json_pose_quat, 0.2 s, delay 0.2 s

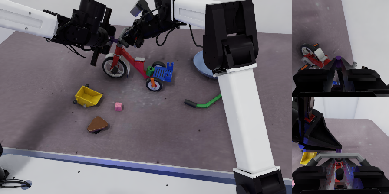R 454 79 155, 3 88 -47, 100 -3 1, 18. L 447 112 158, 85 -12 -52, 48 -26 84, 12. Camera -250 -122 550, 74 13 -66, 17 -99 -1
{"right": {"position": [0.454, 0.079, 0.155], "rotation": [0.354, -0.614, -0.600, -0.371], "gripper": 0.018}, "left": {"position": [0.447, 0.112, 0.158], "rotation": [0.336, 0.710, 0.506, 0.357], "gripper": 0.012}}

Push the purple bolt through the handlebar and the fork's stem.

{"right": {"position": [0.452, 0.079, 0.155], "rotation": [0.356, -0.613, -0.600, -0.370], "gripper": 0.003}, "left": {"position": [0.447, 0.109, 0.158], "rotation": [0.337, 0.709, 0.506, 0.357], "gripper": 0.027}}
